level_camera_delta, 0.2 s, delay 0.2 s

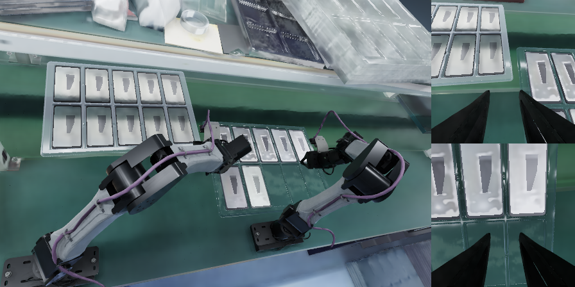R 673 758 513, -2 94 35, 99 -3 15, 44. L 210 729 476, -8 70 71, 98 -7 18, 45. Camera 825, 28 79 54, 94 -33 0

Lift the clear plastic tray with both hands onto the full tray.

R563509505504496504501 L544529517497499503499
